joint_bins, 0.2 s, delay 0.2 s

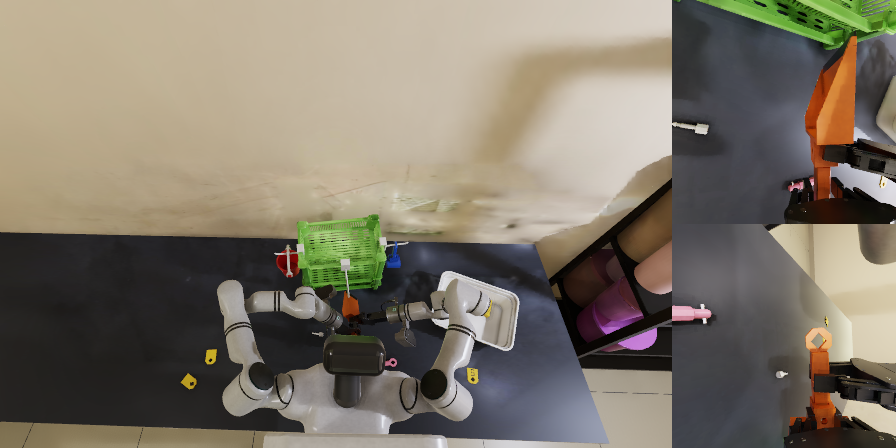R joints 72 74 149 -80 55 -55 -73, 281 -32 145, -1 87 -50, 0 50 87, 24. L joints -64 -82 142 106 98 54 89, 234 -27 146, -5 -48 -88, 17 -87 47, 29. Camera -126 14 1422, 54 2 -84, 3 -100 -1

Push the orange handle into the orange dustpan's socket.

128 128 128 128 128 128 128 2 128 128 128 128 128 128 128 0
